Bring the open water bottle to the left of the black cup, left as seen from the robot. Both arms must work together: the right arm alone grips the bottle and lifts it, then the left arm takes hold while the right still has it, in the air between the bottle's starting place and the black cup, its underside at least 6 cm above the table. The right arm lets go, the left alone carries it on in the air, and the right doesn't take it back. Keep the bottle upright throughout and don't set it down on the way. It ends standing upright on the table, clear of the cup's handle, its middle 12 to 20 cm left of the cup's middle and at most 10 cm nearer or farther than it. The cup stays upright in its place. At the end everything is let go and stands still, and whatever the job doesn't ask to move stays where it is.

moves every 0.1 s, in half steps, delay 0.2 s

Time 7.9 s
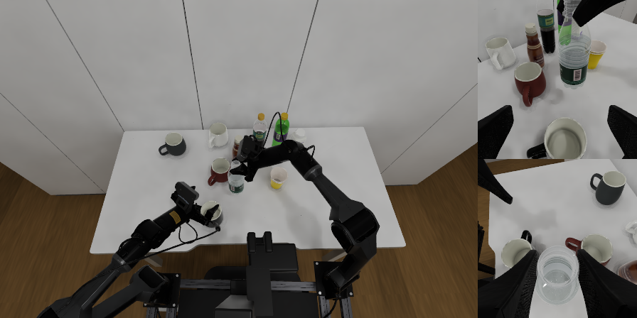C558 R501684357423563507515507599037 L480696336552552568579501438100

R486462499509488509490 L538494528
R488462505509496509490 L521492517
R491464511509500511490 L513492511
R493464513509504511490 L509494507
R493464515509504511490 L507494508
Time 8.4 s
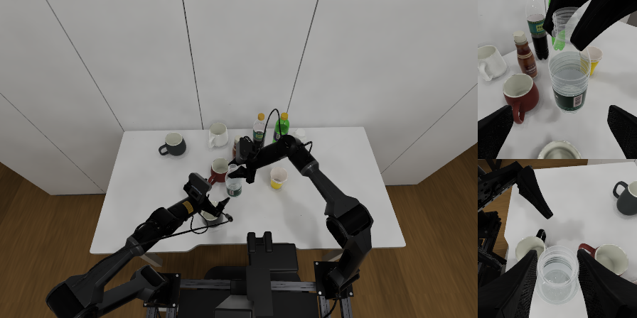C558 R499683353422563495499507600037 L488695341554553565576501436100

R493466517509506509490 L506496506
R495466516509506509490 L506496506
R495470514509506507490 L506496506
R497478512506506506490 L504496504
R499484508504504504490
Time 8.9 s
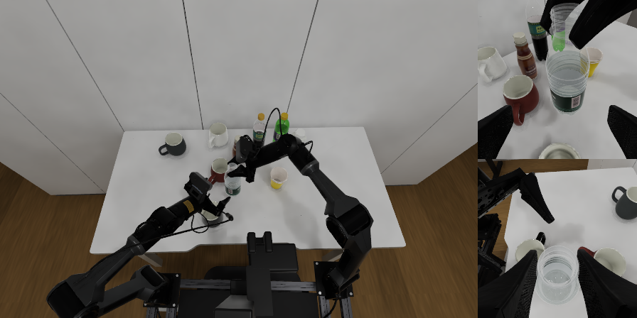C558 R498681353421561495499506600037 L488695342554552566576501436100

R500490504
R500492500
R500496498
hold
hold
